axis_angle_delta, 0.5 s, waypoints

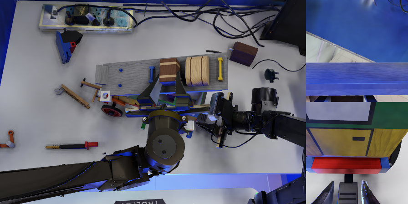R 279 -187 42, 27 83 -49, 95 -31 0, 38. L 274 -66 312, 98 -16 -6, 13 91 -39, 36. Camera -4 10 856, 38 -7 -92, -4 -100 6

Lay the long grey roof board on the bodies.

right position: 0.0 0.0 0.0; gripper: 3.8
left position: -5.8 2.5 -11.3; rotation: 0.88 0.18 -0.43 28.7; gripper: 0.0
